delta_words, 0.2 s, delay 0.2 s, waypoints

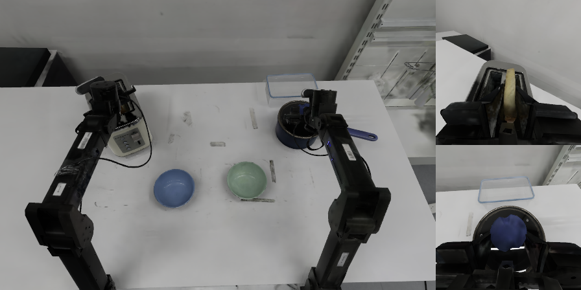R 301 746 564, 2 72 70, 100 0 -4, 54. L -351 650 573, -33 45 83, 87 -20 45, 26. Camera 862, 0 86 51, 100 0 0

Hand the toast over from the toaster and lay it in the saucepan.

R left 1 up 1 away 1 tipaway 0 close 24 L right 2 away 2 tipaway 0 close 8
